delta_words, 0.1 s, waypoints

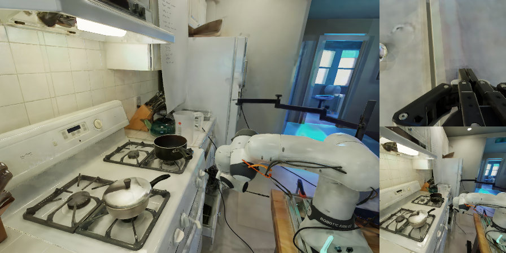R 157 761 1177, -60 21 77, 17 98 -13, 0. Camera 520, 1 33 94, 100 -4 0

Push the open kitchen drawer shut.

R left 20 away 8 cw 1 tipleft 1 open 1
